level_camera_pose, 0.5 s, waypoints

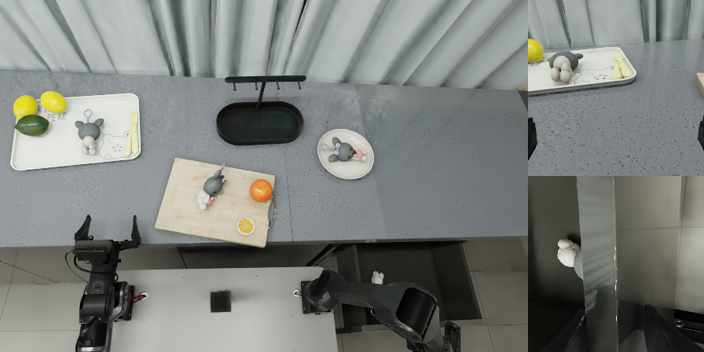R 565 1074 46, 11 91 40, 5 40 -92, 30. L -300 913 294, -8 11 99, 100 7 7, 106. Camera 984, 10 89 44, 99 -12 0
R641768261511591540505540408030 L425728323492511599600507507106

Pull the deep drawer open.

R642765261513589543506543410050
